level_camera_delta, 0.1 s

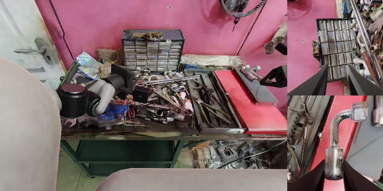R 462 342 411, -24 82 52, 95 9 30, 25. L -24 302 400, 57 25 78, -15 97 -20, 28. Base. Camera 505, 0 71 70, 100 0 0

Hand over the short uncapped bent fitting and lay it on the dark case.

R521510501502504498475 L500500500500500500500 B500500500
